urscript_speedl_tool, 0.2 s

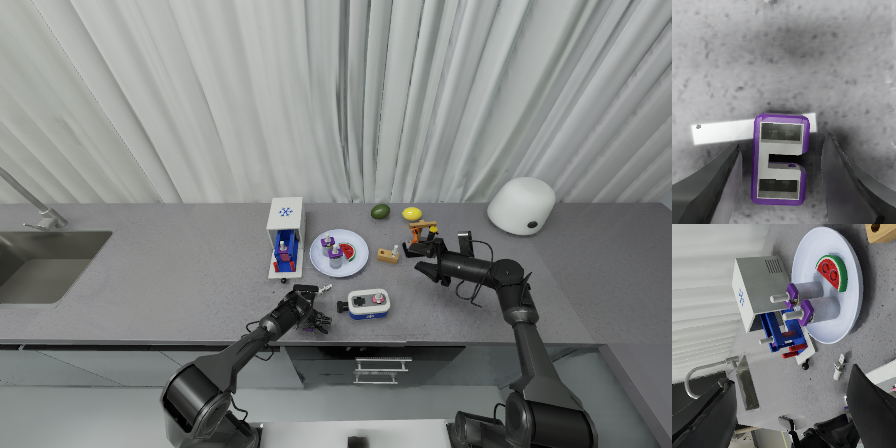R 208 586 423, -71 43 56, 31 90 -29, 60. L -98 806 337, 4 97 23, 99 0 -17, 46. Camera 822, -2 73 68, 100 2 0

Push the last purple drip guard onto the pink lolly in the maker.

speedl(in_tool([0.000, 0.000, 0.000, 0.00, 0.00, 0.00]), a=5) # right
rq_move(99) # right
speedl(in_tool([0.000, 0.000, 0.000, -0.03, -0.02, 0.02]), a=5) # left
rq_move(252) # left
